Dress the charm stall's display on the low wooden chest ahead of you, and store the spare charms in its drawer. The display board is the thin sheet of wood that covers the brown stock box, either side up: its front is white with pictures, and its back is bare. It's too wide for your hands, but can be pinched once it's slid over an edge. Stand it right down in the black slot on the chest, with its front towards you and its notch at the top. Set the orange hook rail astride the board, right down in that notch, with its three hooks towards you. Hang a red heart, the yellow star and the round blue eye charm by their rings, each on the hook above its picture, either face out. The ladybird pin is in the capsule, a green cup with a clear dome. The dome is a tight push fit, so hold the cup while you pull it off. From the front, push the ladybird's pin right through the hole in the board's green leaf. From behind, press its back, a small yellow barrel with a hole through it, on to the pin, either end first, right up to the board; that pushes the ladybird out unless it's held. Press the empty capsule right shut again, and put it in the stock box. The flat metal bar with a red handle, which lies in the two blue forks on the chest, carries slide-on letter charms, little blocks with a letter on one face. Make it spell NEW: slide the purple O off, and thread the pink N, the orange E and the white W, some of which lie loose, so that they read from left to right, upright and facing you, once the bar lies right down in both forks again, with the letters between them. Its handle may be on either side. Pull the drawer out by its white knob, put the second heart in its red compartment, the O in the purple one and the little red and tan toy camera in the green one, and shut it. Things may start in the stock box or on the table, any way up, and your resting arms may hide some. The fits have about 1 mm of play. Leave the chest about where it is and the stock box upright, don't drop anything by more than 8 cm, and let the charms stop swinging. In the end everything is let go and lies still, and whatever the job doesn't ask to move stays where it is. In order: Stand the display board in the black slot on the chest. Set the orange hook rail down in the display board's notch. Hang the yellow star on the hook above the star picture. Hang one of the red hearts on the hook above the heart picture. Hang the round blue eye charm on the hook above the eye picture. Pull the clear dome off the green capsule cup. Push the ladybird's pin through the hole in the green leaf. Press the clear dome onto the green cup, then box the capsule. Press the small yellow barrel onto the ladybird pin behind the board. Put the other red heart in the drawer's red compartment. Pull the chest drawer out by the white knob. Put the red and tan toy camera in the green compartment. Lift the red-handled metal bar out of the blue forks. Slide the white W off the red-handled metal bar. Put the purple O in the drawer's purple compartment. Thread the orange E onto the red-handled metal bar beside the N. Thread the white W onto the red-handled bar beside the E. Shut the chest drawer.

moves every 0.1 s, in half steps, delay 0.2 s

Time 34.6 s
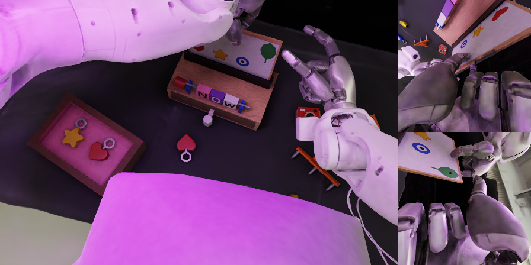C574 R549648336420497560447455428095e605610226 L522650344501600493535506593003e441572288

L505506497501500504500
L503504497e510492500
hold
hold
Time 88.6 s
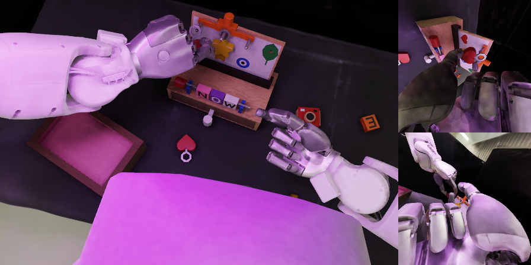C574 R532642300424444533549417473023e613601218 L497649339527571565582447522037e411568279

L503504503
L503504503
L501504504
L501504504
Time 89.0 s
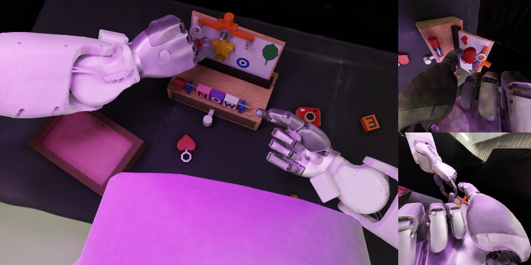C574 R532642300424444533549417473023e613601218 L497650340527571565582448522037e412568280

L503504503
L503506503
L503506503e498512500
L503502503e496510499
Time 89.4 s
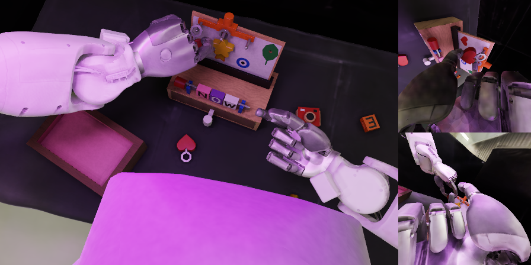C574 R532642300424444533549417473023e613601218 L498651340527571565582448522037e413569280

L499504504
L501504504
L503504503502500500490
L503504503
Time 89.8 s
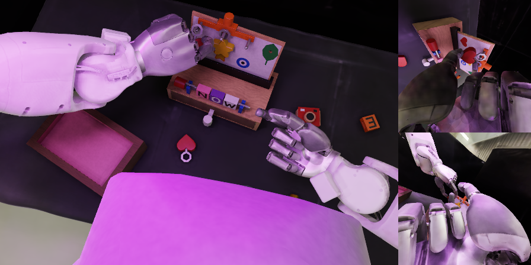C574 R532642300424444533549417473023e613601218 L498652341527571565582447522037e413571280

L501504504502500500490
L501504506
L503504503502500500490
L503504503503500497490
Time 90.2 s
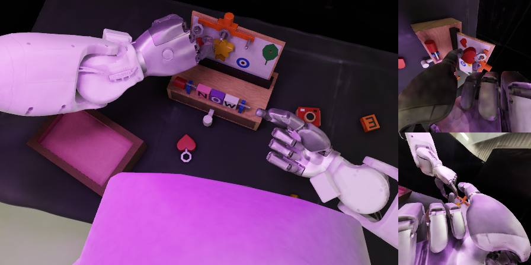C574 R532642300424444533549417473023e613601218 L498653342527570566582447522037e414572281

L503504505
L502504501
hold
hold
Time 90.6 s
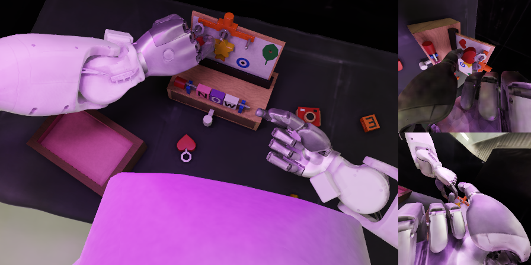C574 R532642300424444533549417473023e613601218 L499654343528568567581446521037e414573281

hold
L500500500500500500516
L500500500500500500516
L500500500500500500515
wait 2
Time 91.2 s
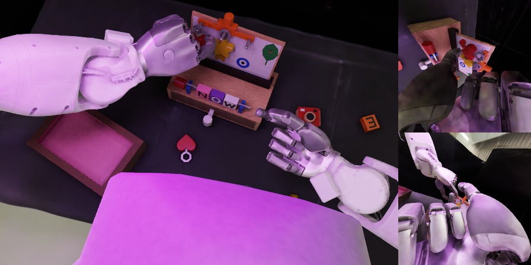C574 R532642300424444533549417473023e613601218 L499654343528568567581446521047e414573281

hold
hold
L495468487
L489436474
L491456488
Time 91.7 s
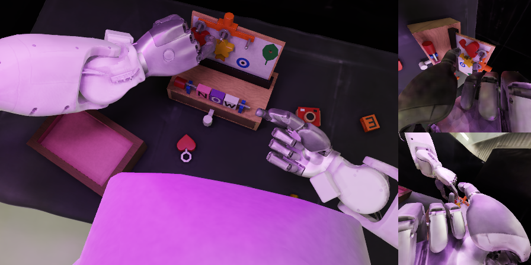C574 R532642300424444533549417473023e613601218 L499651341529568567581446521047e413572281

L496488499
hold
hold
hold
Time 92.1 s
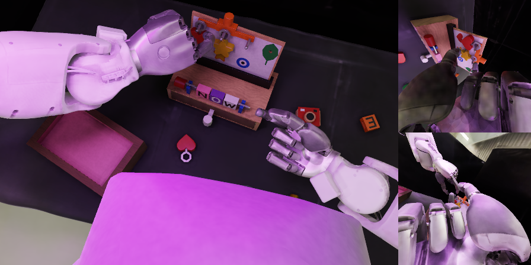C574 R532642300424444533549417473023e613601218 L498646340528568567581446521047e410568278

Re500498500
R497506497501498494500e500498502
R496514493503496487500e500494502
R497524486504494483500e500492502
R498530482507492478500e500490502
R499536480508492473500e503488503
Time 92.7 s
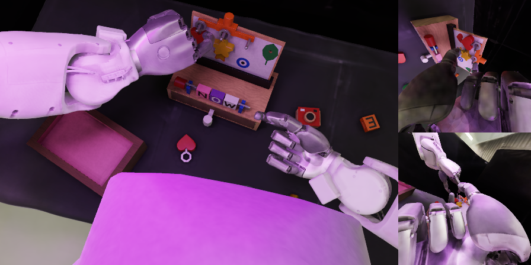C574 R531645299420449530544415473023e613600219 L497646340528568567581446521047e410568278

R501540477509490469500e503486503
R504546474512488464500e503484503
R510550473515488461500e503482503
R516552471517486459500e504480501
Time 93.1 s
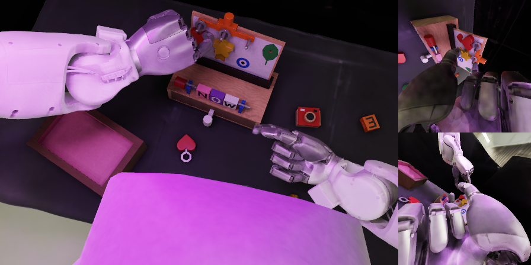C574 R531653294408466521527409470023e614597219 L497646340528568567581446521047e410568278

R524552472520486456500e504478501
R530552470522484455500e504476501
R536552471524482455500e504476499
R542550471526482455500e504476499
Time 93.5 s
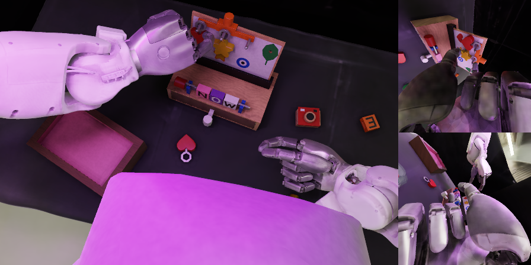C574 R536666287400500506498410456023e615592220 L497646340528568567581446521047e410568278

R547544472528480454500e503474497
R551540473530476456500e503474497
R555536474531474457500e503474497
R555530474531474459500e503474495
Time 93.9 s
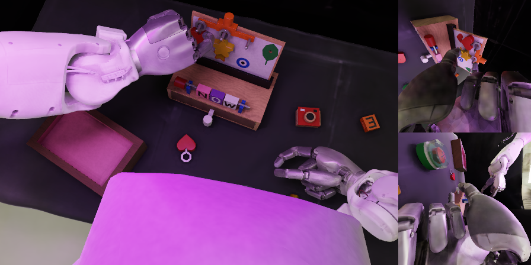C574 R546677280406534493478426436023e616587219 L497646340528568567581446521047e410568278

R555524472532472461500e504474493
R555520472532470463500e504474493
R551516471533468467500e502476493
R548510470532466470500e502476491
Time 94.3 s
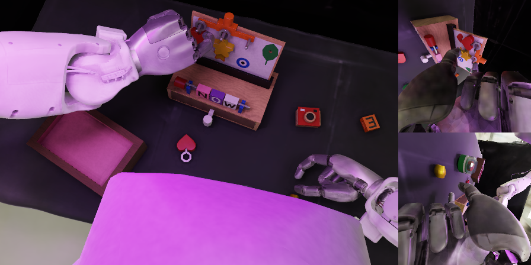C574 R557682275421560487475449418023e616582218 L497646340528568567581446521047e410568278

R546506468528466473500e503476489
R541504465527464475500e502478489
R537502464526466479500e502480489
R533500465522466482500e502480489
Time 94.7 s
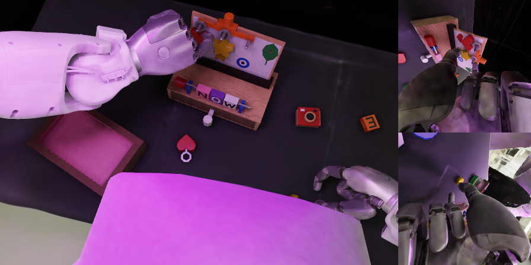C574 R568685267443581485493477403023e617576216 L497646340528568567581446521047e410568278

R530498462520466483500e502482489
R526498463519468485500e501482487
R522498462516470488500e502486489
R520496462512470491500e502486489
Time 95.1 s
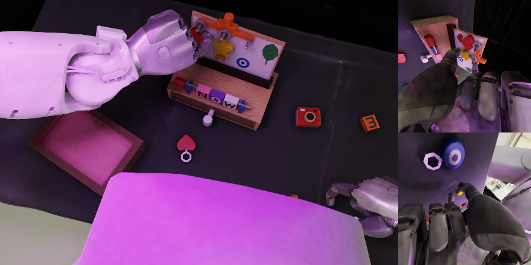C574 R574685259457589486513491401023e617572214 L497646340528568567581446521047e410568278

R516496465511474493500e500488492
R515498470509478494500e500490492
R512498474507480496500e501492494
R509498479505484497500e501494494
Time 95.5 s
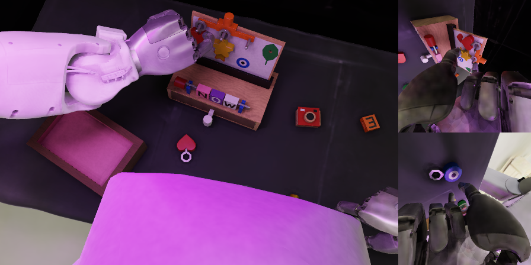C574 R578684250467593486535498406023e617570212 L497646340528568567581446521047e410568278

R506498484503490497500e501494496
R502498491504494499500e500496498
R501500496e500500500
hold
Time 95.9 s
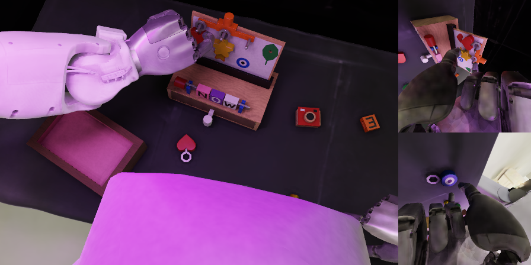C574 R579684247469594486543501410023e617569211 L497646340528568567581446521047e410568278

hold
hold
hold
R502506501500500500531
R505512503500500500531
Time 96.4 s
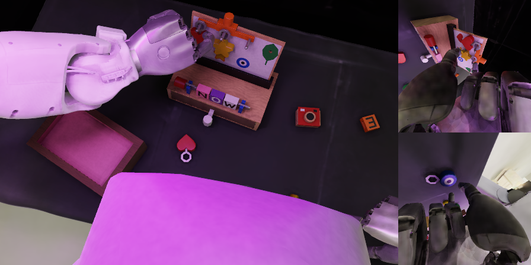C574 R579684247469594486544501410023e617569211 L497646340528568567581446521047e410568278

R504512501498500500515
R504512501
R504510501
R502508501e504512493
